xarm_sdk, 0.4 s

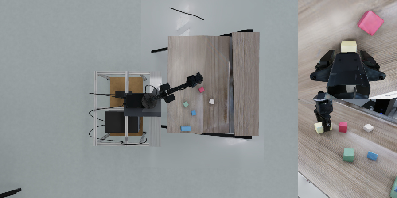R 291 136 25, 1 1 -100, -41 -91 -1, 50. Camera 55 17 1978, -3 0 -100, 100 1 -3
arm.set_servo_cartesian([291.1, 136.4, 24.5, -179.2, -0.2, -24.1])
arm.set_gripper_position(837)

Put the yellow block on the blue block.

arm.set_servo_cartesian([288.7, 134.8, 18.3, -180.2, 0.5, -23.7])
arm.set_gripper_position(209)
